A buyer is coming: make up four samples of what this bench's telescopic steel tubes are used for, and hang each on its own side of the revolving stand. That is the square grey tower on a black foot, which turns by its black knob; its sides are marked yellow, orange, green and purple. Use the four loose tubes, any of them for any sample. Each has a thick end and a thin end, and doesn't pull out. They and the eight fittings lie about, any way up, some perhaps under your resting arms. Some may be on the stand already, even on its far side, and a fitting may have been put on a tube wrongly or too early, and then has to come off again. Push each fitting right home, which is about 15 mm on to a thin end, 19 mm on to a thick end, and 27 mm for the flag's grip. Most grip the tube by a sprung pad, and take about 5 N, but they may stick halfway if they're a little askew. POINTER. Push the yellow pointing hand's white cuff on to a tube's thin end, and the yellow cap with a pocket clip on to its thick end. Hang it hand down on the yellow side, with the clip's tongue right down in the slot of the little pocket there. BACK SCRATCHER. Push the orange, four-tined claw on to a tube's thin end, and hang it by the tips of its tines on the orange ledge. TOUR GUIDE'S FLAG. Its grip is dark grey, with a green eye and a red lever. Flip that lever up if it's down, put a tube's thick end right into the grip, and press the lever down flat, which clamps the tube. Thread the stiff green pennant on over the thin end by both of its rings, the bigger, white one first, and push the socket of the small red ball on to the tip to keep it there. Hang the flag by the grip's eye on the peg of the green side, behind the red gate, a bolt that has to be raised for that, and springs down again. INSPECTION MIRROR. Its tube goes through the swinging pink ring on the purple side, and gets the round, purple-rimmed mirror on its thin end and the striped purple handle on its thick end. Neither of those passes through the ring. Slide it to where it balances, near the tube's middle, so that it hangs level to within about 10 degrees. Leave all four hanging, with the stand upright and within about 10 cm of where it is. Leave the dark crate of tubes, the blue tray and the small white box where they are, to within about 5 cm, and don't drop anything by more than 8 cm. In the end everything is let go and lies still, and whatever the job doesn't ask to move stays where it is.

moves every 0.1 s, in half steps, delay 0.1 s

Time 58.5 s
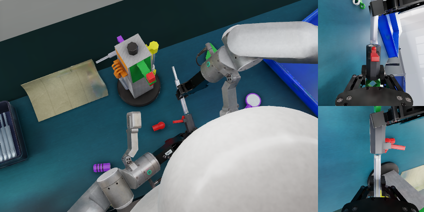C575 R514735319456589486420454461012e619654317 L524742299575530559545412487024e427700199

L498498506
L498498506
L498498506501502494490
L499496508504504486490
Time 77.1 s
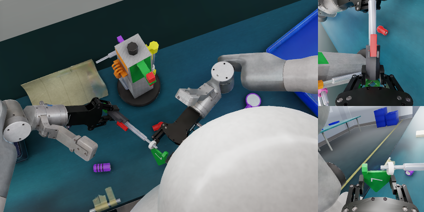C575 R499731279435505424427523564049e606682314 L471733309578560521464569437024e410682218

R495498507
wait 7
R499500502
R498502504
R496502505
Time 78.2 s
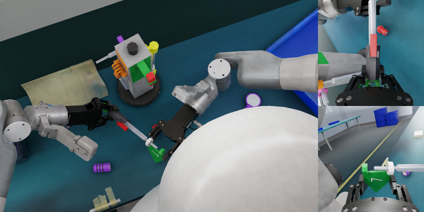C575 R497731281435505424427523564049e604682314 L471733309578560521464569437024e410682218

R494500504
R492500503
R492502503
R492502503
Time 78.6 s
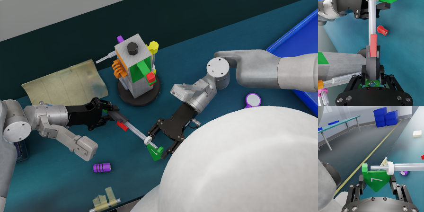C575 R496731282435505424427523564049e603683314 L471733309578560521464569437024e410682218

R494500504e485494509
R494500504e485492509
R494504504
R492504503
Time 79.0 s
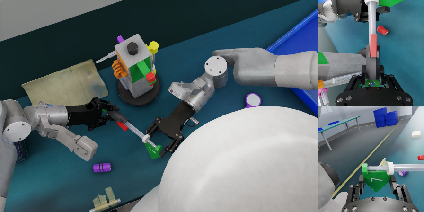C575 R495731283435505424427523564049e601682316 L471733309578560521464569437024e410682218

R492502503
R495502502
R495502502 L503500497
R494502504 L506500496
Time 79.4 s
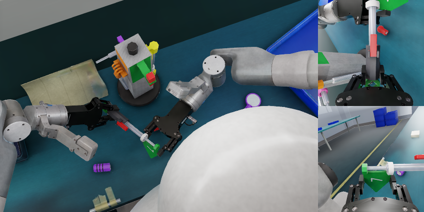C575 R494732284435505424427523564049e599682316 L471732309578559521464569438024e410682218

R494502504 L504500495
R492500503 L504500495
R492500503e485492509 L504500495
R494502504e483492510 L505500493
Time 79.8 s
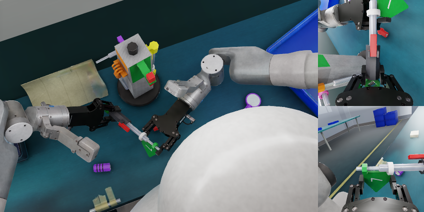C575 R493732285435505424427523564049e598682316 L472732308578559521464569438024e409682218

R494504504 L502502494
R496502500 L502502496
hold
hold
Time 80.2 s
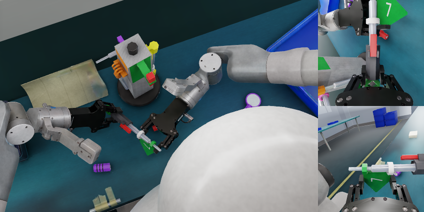C575 R492732286435505424427522564049e596681317 L473732307578559521464569438024e409681217

hold
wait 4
R500500500498500499514
R500500500498500499514
R500502500500500500512
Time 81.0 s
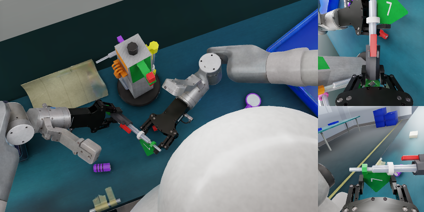C575 R492732285435505424427523564059e596682317 L473732307578560521464569437024e409681217

hold
hold
hold
hold
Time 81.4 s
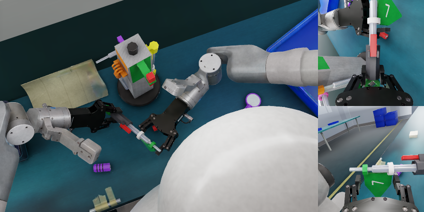C575 R492733285435505424427523564062e596682317 L473732307578560521464569437024e409681217

hold
hold
R515498520
R534496538
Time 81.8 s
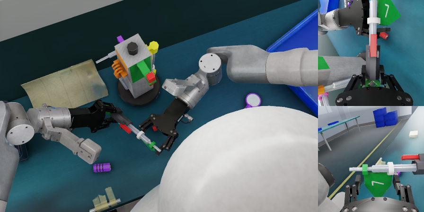C575 R492733286435505424426523564062e596681317 L473732307578560521464569437024e409681217

R535500550503504497500 L498502499
R530502546509506495500 L496506498
R516512529521512487500 L493514497
R505520513530518480500 L487520494500498500490
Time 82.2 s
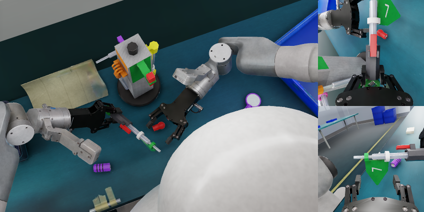C575 R498734294433511426429522567062e601678318 L473733307578560521464569438024e409682216

R504520506539518475500 L483526493498494499490
R503522508546520470500 L480530491498494499490
R500516511546518465500 L480532491500496500490
R500514511544516463500 L480532491500494500490
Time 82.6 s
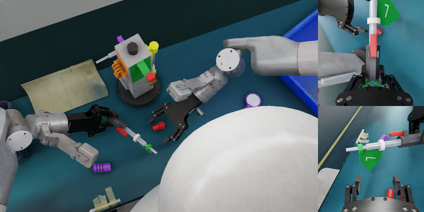C575 R499741296430545445445514582062e610668318 L469738306577560523466569436024e410682214

R500512515544516458500e501474507 L480530491
R500510515540514454500e478486515 L481530489497496501490
R495504517531514459500 L483526493500496500490
R494504515527512464500 L485522494500496500490
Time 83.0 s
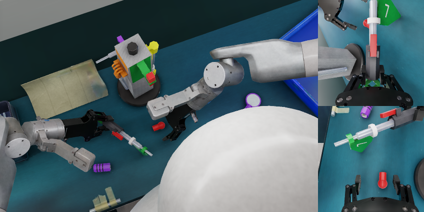C575 R500746300446580472459504591062e609663320 L466744304576560526468569435024e410683212

R496504514519508471500 L488520493
R494500508511504479500 L490518493
R496498509507504490500 L493514495
R494496504 L497508497
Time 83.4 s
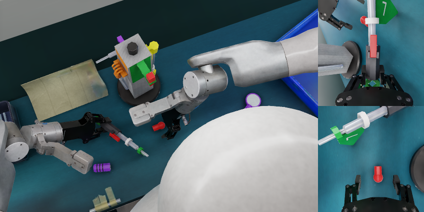C575 R500747303462591485465501594062e599662324 L464746304576559527469569435024e411683211

L497506497
L497506497
L497506497
L499506497
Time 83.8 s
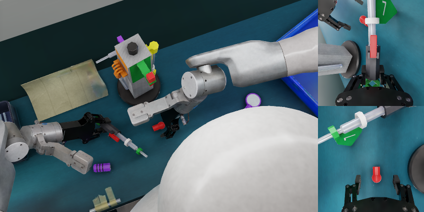C575 R500747303462592486465500594062e599662324 L464746304576559527469569435024e411683211

L499504497
hold
hold
hold
R494522498500494500474
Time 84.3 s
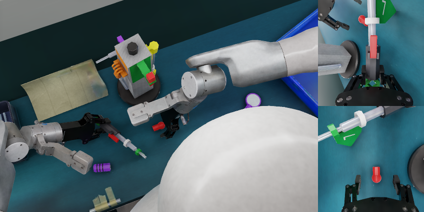C575 R499747303462591486465500594062e598663324 L464747303576560527469569435024e411683211

R487544494500488500474
R488552493501492498483
R488548493
R492528494
